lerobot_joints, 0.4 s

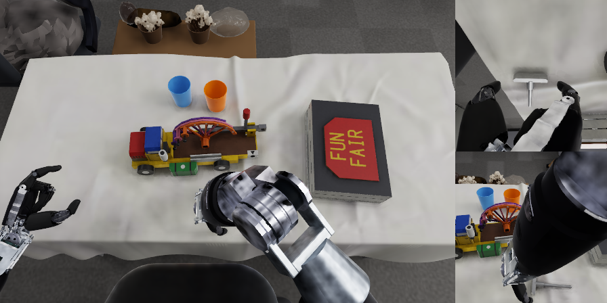R joints -134 4 137 -93 -130 43 -24, 295 -28 32, -8 -40 -91, 98 -19 -1, 86, tips 30 -17 145, 19 91 141, 2 26 75, -14 30 76, -32 34 79. L joints 18 69 -3 -108 34 -32 10, 313 307 171, 45 -88 12, 80 46 39, 69, tips -16 3 143, -7 93 137, 6 33 70, 22 35 69, 39 39 69. Camera 112 -23 772, 42 0 -91, -1 -100 0
{"right_j1.pos": -134.4, "right_j2.pos": 3.7, "right_j3.pos": 137.1, "right_j4.pos": -92.9, "right_j5.pos": -130.2, "right_j6.pos": 43.5, "right_j7.pos": -24.1, "right_grip.pos": 87, "right_thumb_x.pos": 29.5, "right_thumb_y.pos": -16.9, "right_thumb_z.pos": 144.6, "right_index_x.pos": 18.6, "right_index_y.pos": 91.1, "right_index_z.pos": 140.8, "right_middle_x.pos": 1.8, "right_middle_y.pos": 26.4, "right_middle_z.pos": 74.7, "right_ring_x.pos": -14.4, "right_ring_y.pos": 29.6, "right_ring_z.pos": 76.1, "right_little_x.pos": -31.7, "right_little_y.pos": 33.7, "right_little_z.pos": 78.9, "left_j1.pos": 17.7, "left_j2.pos": 69.0, "left_j3.pos": -2.8, "left_j4.pos": -107.7, "left_j5.pos": 33.8, "left_j6.pos": -31.6, "left_j7.pos": 10.5, "left_grip.pos": 66, "left_thumb_x.pos": -16.2, "left_thumb_y.pos": 3.2, "left_thumb_z.pos": 142.6, "left_index_x.pos": -6.6, "left_index_y.pos": 93.4, "left_index_z.pos": 137.3, "left_middle_x.pos": 5.7, "left_middle_y.pos": 33.1, "left_middle_z.pos": 69.6, "left_ring_x.pos": 22.1, "left_ring_y.pos": 34.6, "left_ring_z.pos": 68.6, "left_little_x.pos": 38.7, "left_little_y.pos": 38.7, "left_little_z.pos": 69.4}

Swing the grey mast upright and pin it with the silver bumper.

{"right_j1.pos": -131.3, "right_j2.pos": 5.3, "right_j3.pos": 139.1, "right_j4.pos": -92.5, "right_j5.pos": -131.4, "right_j6.pos": 41.7, "right_j7.pos": -26.9, "right_grip.pos": 85, "right_thumb_x.pos": 29.5, "right_thumb_y.pos": -17.1, "right_thumb_z.pos": 144.6, "right_index_x.pos": 18.6, "right_index_y.pos": 91.2, "right_index_z.pos": 140.8, "right_middle_x.pos": 1.8, "right_middle_y.pos": 26.4, "right_middle_z.pos": 74.7, "right_ring_x.pos": -14.4, "right_ring_y.pos": 29.6, "right_ring_z.pos": 76.1, "right_little_x.pos": -31.7, "right_little_y.pos": 33.7, "right_little_z.pos": 78.9, "left_j1.pos": 17.7, "left_j2.pos": 69.0, "left_j3.pos": -2.8, "left_j4.pos": -107.7, "left_j5.pos": 33.8, "left_j6.pos": -31.6, "left_j7.pos": 10.5, "left_grip.pos": 72, "left_thumb_x.pos": -16.1, "left_thumb_y.pos": 3.7, "left_thumb_z.pos": 142.6, "left_index_x.pos": -6.6, "left_index_y.pos": 93.0, "left_index_z.pos": 137.4, "left_middle_x.pos": 5.7, "left_middle_y.pos": 33.1, "left_middle_z.pos": 69.6, "left_ring_x.pos": 22.1, "left_ring_y.pos": 34.6, "left_ring_z.pos": 68.6, "left_little_x.pos": 38.7, "left_little_y.pos": 38.7, "left_little_z.pos": 69.4}
